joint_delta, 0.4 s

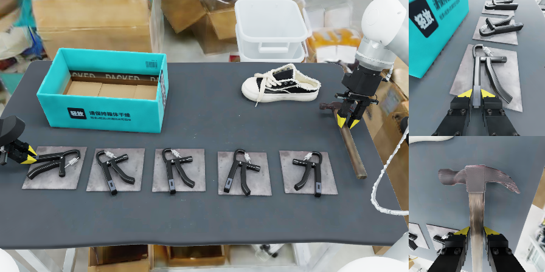R joints -7 56 -5 67 -67 -11 100, 832 -470 62, -35 19 -92, -1 -98 -19, 26. L joints 88 89 22 80 60 23 7, 734 466 25, 9 -43 -90, -98 -20 0, 16. Camera 141 -4 849, 63 -3 -77, -2 -100 2

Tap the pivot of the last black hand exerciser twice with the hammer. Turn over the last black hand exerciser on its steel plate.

R510503483509491515503474 L499501502502501501500484
